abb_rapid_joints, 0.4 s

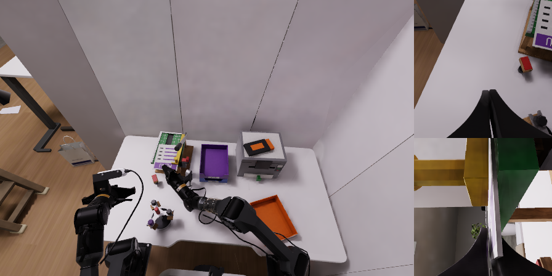R joints 61 151 -96 20 -50 75, 368 246 113, 69 72 1, 1 1 -100, 2. L joints 17 34 -40 1 55 -1, 180 361 280, 66 22 -71, 31 -95 -1, 0. Camera -99 12 972, 62 4 -79, 8 -100 2
T_ROB_R: MoveAbsJ [61.1,150.7,-96.1,20.4,-50.4,74.6], vmax, fine, tool0;
T_ROB_R: g_MoveTo 1.5;
T_ROB_L: MoveAbsJ [17.3,33.8,-39.8,0.7,55.0,-0.7], vmax, fine, tool0;
T_ROB_L: g_MoveTo 0.0;

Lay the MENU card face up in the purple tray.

T_ROB_R: MoveAbsJ [66.5,140.4,-86.6,30.6,-44.1,75.1], vmax, fine, tool0;
T_ROB_R: g_MoveTo 0.0;
